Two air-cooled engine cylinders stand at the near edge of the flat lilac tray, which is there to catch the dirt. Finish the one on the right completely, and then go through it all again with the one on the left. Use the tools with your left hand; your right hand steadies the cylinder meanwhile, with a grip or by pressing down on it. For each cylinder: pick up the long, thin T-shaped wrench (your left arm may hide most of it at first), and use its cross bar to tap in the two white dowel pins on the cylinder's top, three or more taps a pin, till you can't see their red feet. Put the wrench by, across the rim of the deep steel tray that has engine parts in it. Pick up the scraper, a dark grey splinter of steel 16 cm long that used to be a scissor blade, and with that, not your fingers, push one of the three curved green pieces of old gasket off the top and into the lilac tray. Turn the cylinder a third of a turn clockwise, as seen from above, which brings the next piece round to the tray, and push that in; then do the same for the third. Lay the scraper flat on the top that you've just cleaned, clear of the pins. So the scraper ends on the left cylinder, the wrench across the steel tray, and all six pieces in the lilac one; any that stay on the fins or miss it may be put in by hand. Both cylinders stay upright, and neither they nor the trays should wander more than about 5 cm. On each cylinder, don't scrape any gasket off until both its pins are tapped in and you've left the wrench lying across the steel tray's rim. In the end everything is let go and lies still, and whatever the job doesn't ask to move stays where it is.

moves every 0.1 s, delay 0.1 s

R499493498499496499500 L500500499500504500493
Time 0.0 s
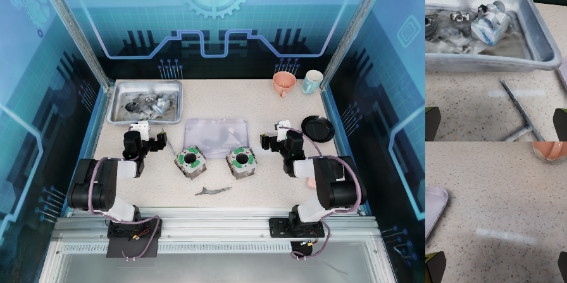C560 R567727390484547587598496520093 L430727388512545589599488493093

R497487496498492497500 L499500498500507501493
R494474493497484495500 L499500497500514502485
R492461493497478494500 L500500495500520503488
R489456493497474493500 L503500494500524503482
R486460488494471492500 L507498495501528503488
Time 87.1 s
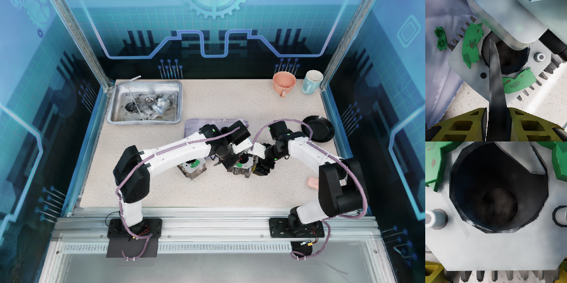C560 R540730355450586505515503599065 L510711350526594523554506416017

hold
hold
hold
hold
hold
hold
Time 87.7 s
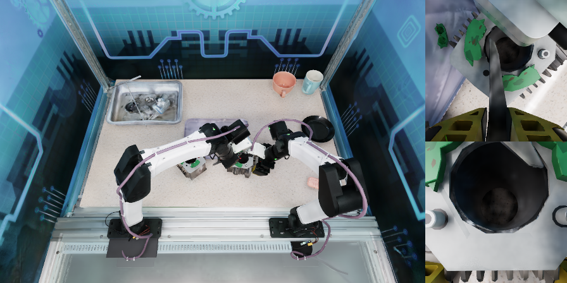C560 R540730355450586505515503599065 L510711350525594522553506416017

hold
hold
R508510493496501495490 L500500502
R516520485491502490490 L499500504
R515519485492502490490 L497500507
R514518486493501491490 L496500509
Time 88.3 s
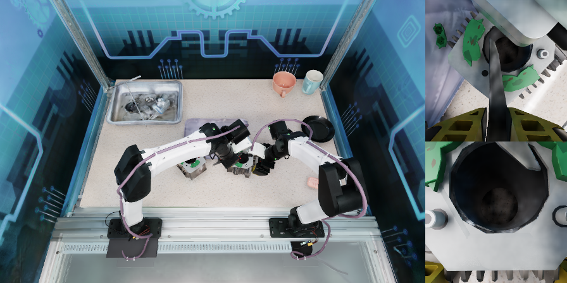C560 R540730356450586504515504599065 L510711350525594522553505416017

R514519486493502491490 L495500509
R514519486493502491490 L494500508
R514518486493502491490 L492501509502500499490
R514519486493502491490 L490501511
R514518486493502491490 L488503516504499497490
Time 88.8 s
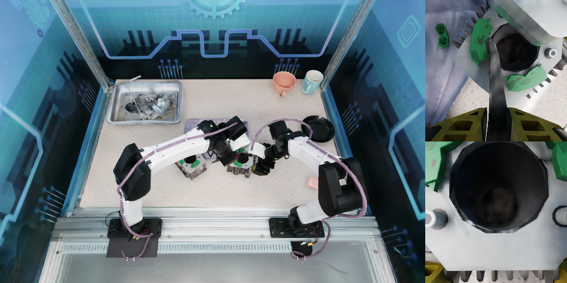C560 R540730356450586504515504599065 L509712352527594519552503415017

R514518486493501491490 L486505523506498494490
R514518486493501491490 L484505532507497494490
R514518486493502491490 L482505541508496496490
R514518486493502491490 L484504540508494499490
R510512491495501494490 L485501535508494501490
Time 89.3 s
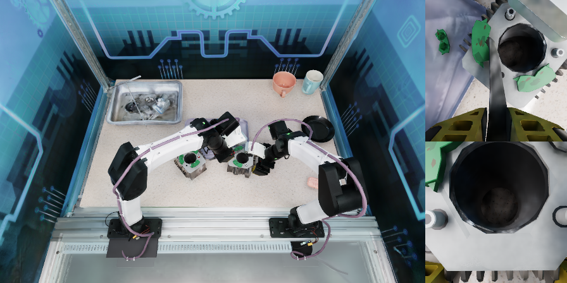C560 R540730356450586504515504599065 L505712360534592520553499415017

R506508494497501496490 L495500518505499502490
R503505497499501498490 L501496509504501502490
R501502499500501499490 L501493509504501501490
R500500501501500500490 L500492506503501501490
R499498502501500501490 L498495504502500502490
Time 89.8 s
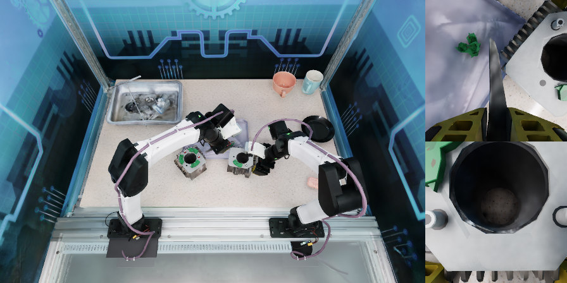C560 R540730356450586504515504599065 L504711365533592523554502416017

R499498502 L497494504501500503490
R499499502 L496493504501499504490
R499499502 L495492504501499504490
R499499502 L494493503501499504490
R499499502 L494497502501499504490
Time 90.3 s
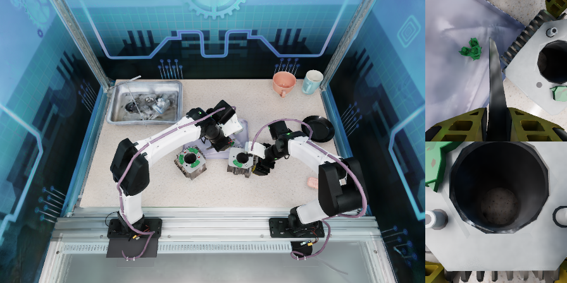C560 R540730356450586504515504599065 L504708365533592522553502415017

R499499502 L494500502501499504490
R499499502 L494502502501499503490
R499499502 L495502503501499503490
R499499502 L496501503502499503490
R499499502 L496501503502499502490
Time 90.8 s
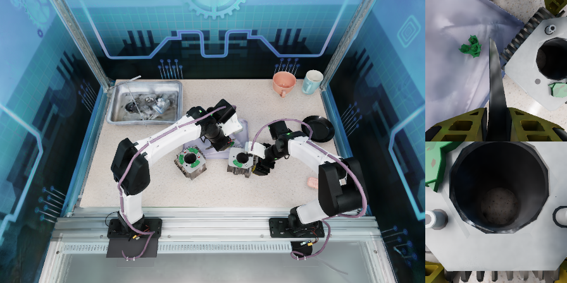C560 R540730356450586504515504599065 L504708365531593521553502415017

L496500503
L497500502
L498500502
hold
hold
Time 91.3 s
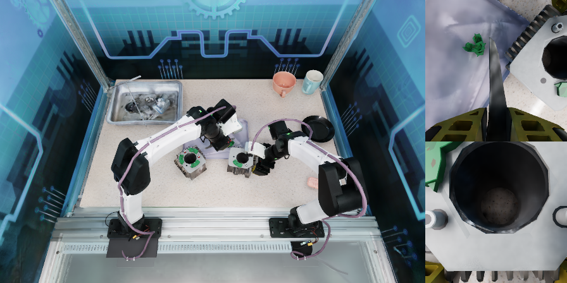C560 R540730356450586504515504599065 L503708366529593523554504416017

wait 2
R498496503501501502490
R495494507502502503490
R493490508503505505490
R491486510505508506490
R489482512506514508490
R487478514508520510490
R487478514509525510490
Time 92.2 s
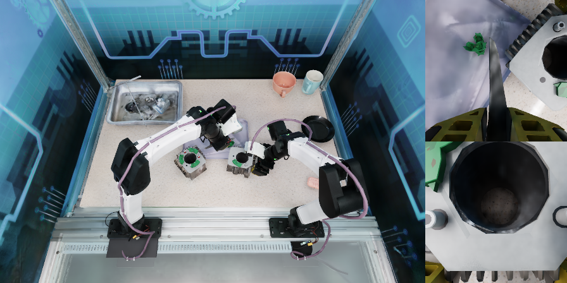C560 R540730355451587506520505598065 L503708366529593523554504416017

R487476515510529510490
R487475516511531510490 L501498500
R487474517511532511490 L501498500
R487473519512533511490 L501498500
R487473521513534512490 L501498500
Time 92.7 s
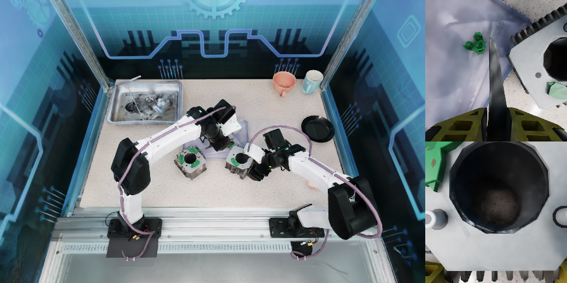C560 R538730350456587521551504586065 L503708366529593523554504416017

R487472522513535512490 L501498500
R487472524514536513490 L501497500
R487471524514537513490 L500498500
R487472525514537513490 L500498500
R488472525514538512490 L500498500
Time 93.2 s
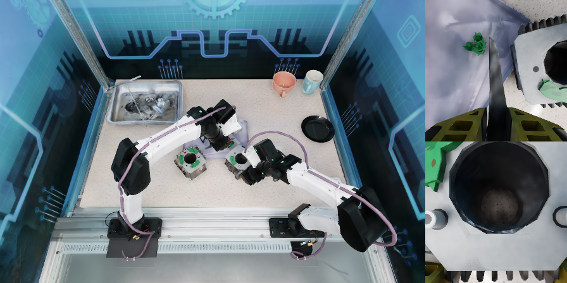C560 R536730346466588533575504566065 L503708366529593523554504416017

R489473525515538512490 L500498500
R489474525515536511490 L500498500
R489475525514535511490
R489475525514531511490
R490475526513529509490
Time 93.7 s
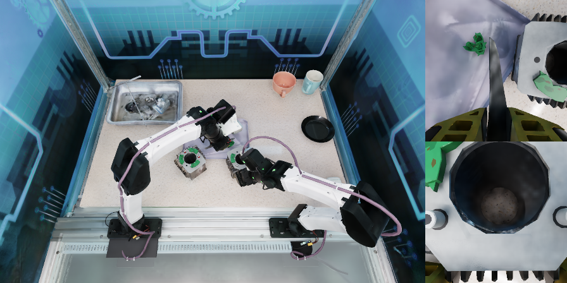C560 R533730343477587544592504540065 L503708366529593523554504416017

R493480522511523507490
R496485518509519504490
R500489514507515502490
R503493510504511500490
R508501502501508497490
